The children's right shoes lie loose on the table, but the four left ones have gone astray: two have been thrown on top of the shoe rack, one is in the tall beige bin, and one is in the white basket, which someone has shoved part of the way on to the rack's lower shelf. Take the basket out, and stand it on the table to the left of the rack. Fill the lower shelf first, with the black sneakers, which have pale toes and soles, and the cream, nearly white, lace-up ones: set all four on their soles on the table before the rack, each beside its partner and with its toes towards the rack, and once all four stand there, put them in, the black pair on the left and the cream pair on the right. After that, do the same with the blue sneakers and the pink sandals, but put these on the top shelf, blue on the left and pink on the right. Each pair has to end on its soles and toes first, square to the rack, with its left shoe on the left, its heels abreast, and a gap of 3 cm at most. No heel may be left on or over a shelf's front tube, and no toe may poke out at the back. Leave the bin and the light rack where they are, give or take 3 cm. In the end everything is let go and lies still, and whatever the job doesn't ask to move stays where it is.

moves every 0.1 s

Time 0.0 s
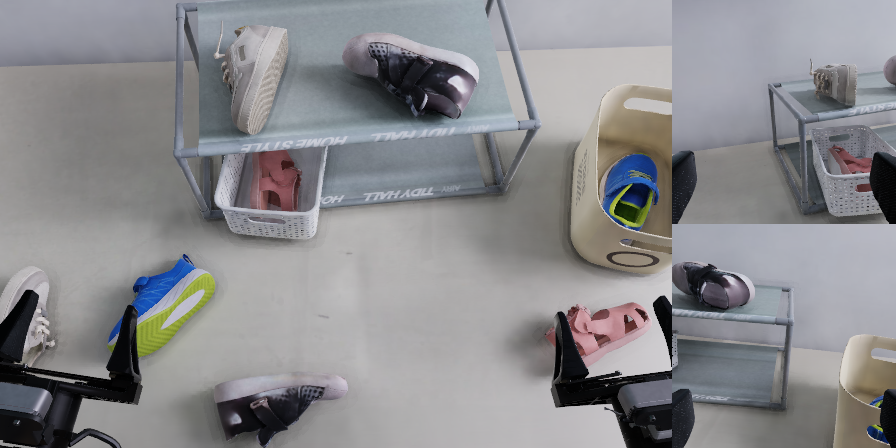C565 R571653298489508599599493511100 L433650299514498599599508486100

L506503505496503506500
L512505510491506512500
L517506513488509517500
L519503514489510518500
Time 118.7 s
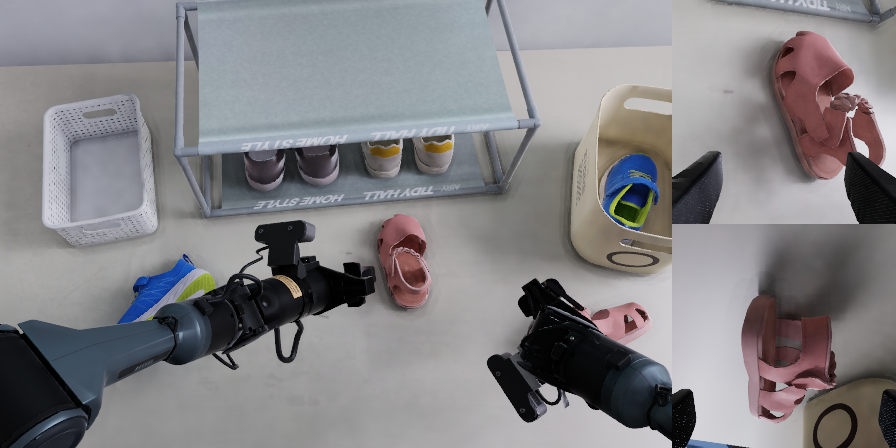C565 R575689299543587525452498588098 L502695323552571547585449485070

L463498481496505524500
L460498482495507523500
L457496483492510521500
L457494484490511518500
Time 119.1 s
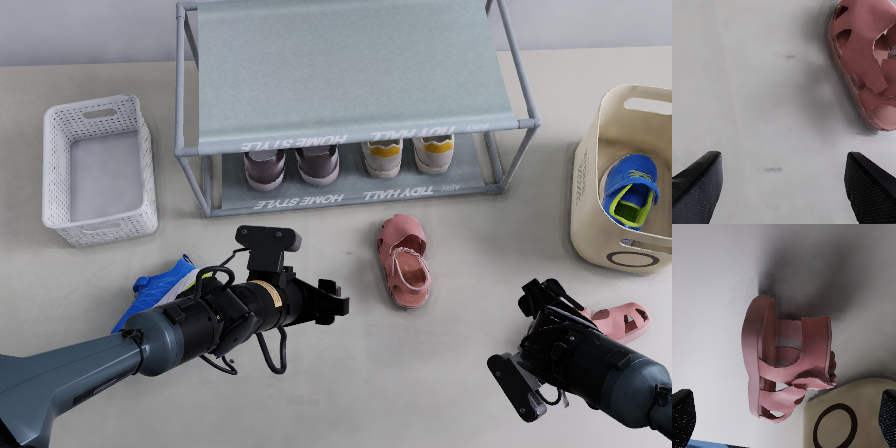C565 R575689299543587525452498588098 L489695317535585540593472478070

L471493491493508511500
L471492493493508510500
L466491494492509510500
L470492495493508509500
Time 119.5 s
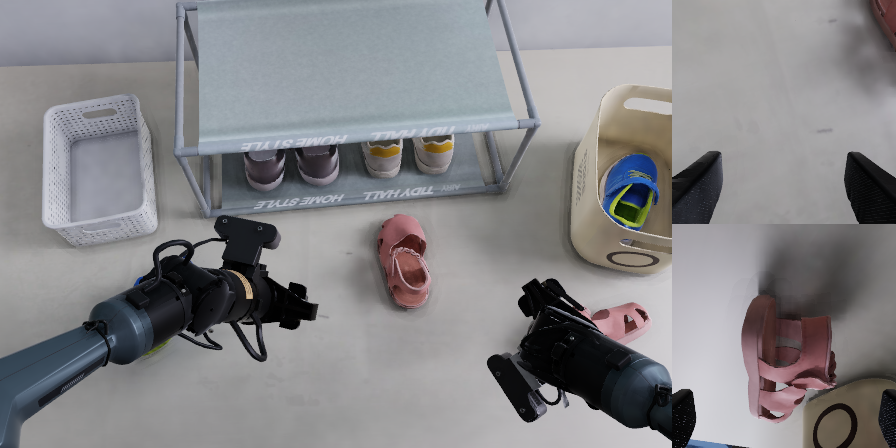C565 R575689299543587525452498588098 L478693315527592530593482469070

L468492493492510508500
L464491493491510508500
L468491494492509507500
L466491493492510507500
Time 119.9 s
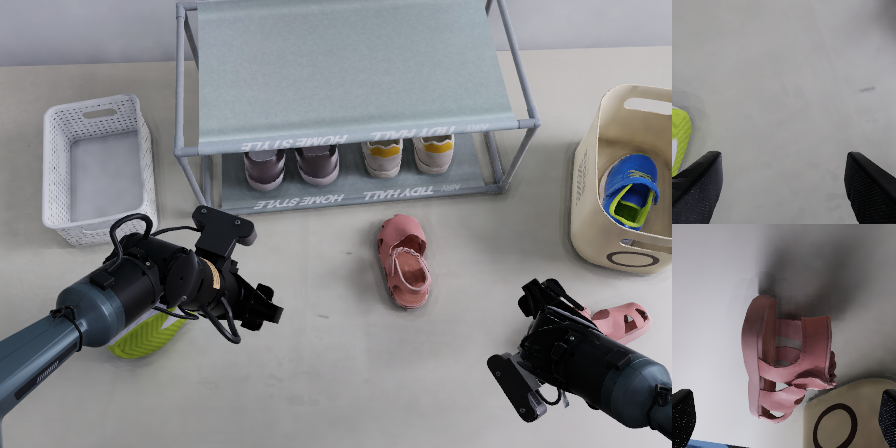C565 R575689299543587525452498588098 L467691313521596519591488460070

L463491492491511507500
L466492493491510506500
L464493492491511506500
L461493492490512506500
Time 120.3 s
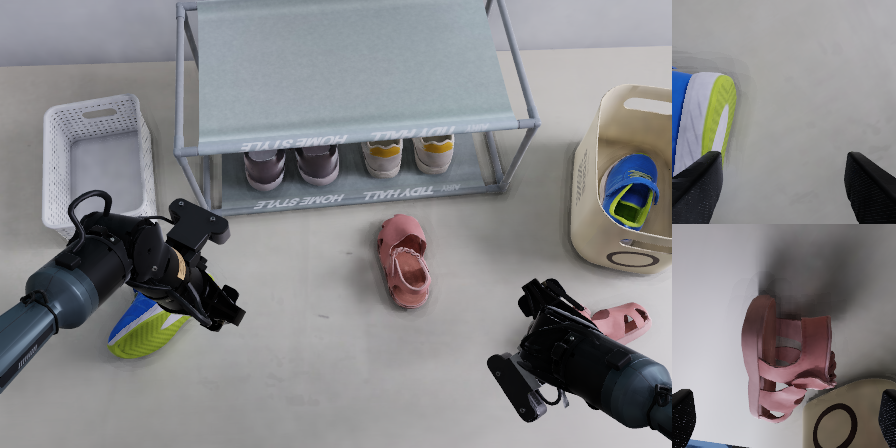C565 R575689299543587525452498588098 L455690312515598509586491451070

L463495492490511506500
R504513504501502498500 L461498492490511506500
R508523508501504497500 L460501490489511507500
R510529510502505496500 L461501491489511506500
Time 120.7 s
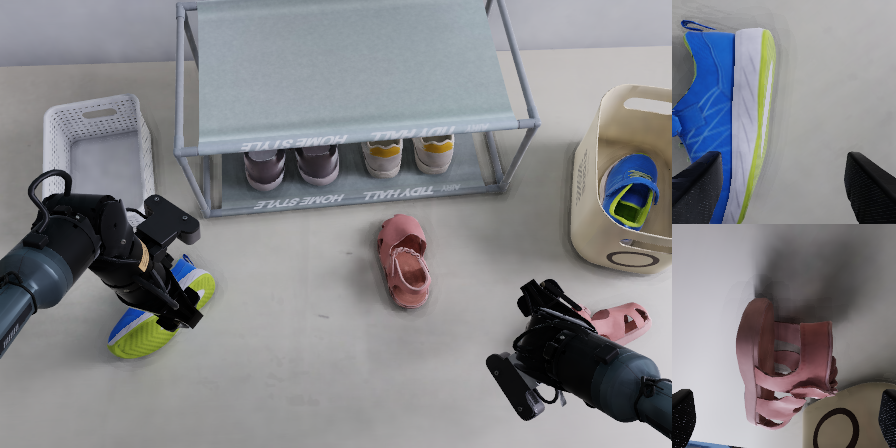C565 R577693300545586526452499588098 L443689311509600498580491441070

R508521507501504497500 L473500493492507504500
R508519506501503499500 L478500494493506503500
R508519504 L480500494493505503500
R508520503 L480500495493505503500
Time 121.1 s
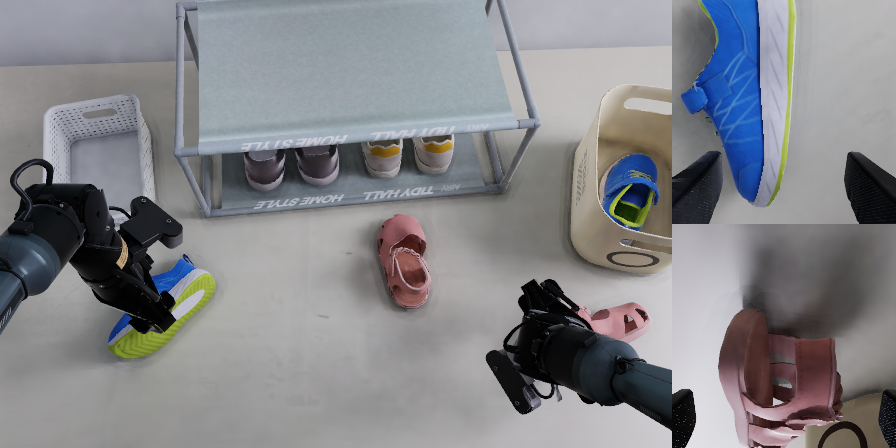C565 R579699302547584526454498589098 L436690310505600491576491435070

R507517503 L482500495494504502500
R507514502 L484500495495503502500
R506512501 L487499495495503502500
R506512500 L488499496495502502500
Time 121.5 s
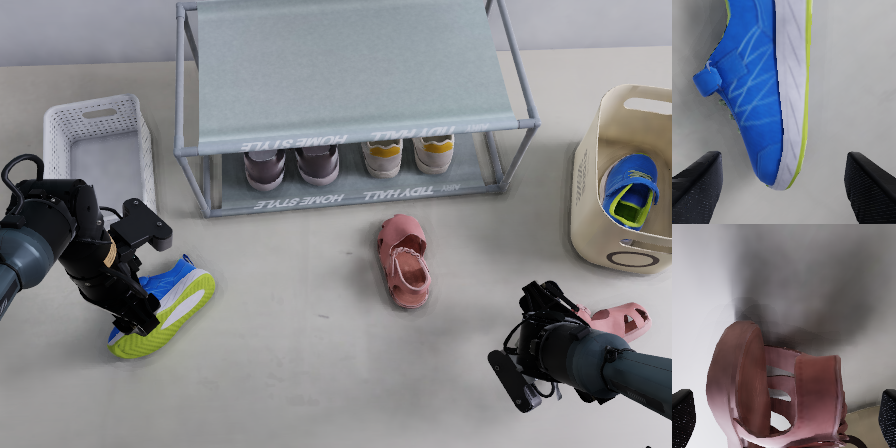C565 R580703303547584526454498589098 L431690309502599488573490432070

R506512500 L488499496495502501500
R506511500 L488499496496502501500
R505510500 L490499496496501501500
R504507499 L493498496497500501500
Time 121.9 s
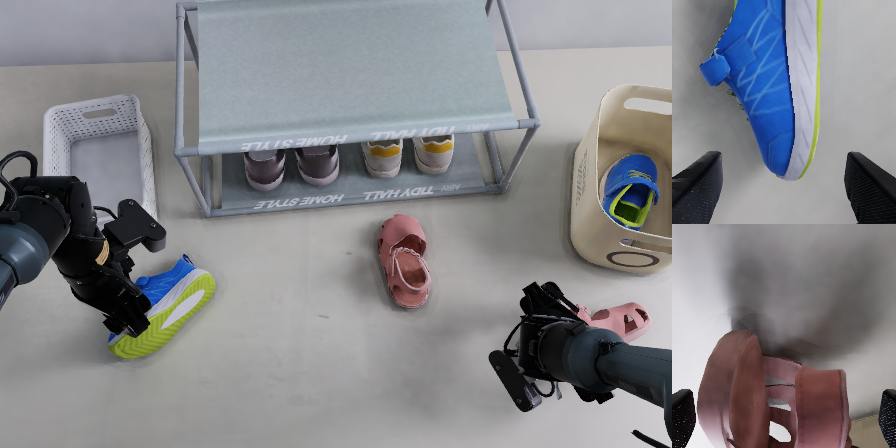C565 R581705304546584527454497589098 L429691309501599486571489431070

R503505499 L495498496497500501500
R503503498 L496498497
R503503498 L497498497
R503503498 L497498497
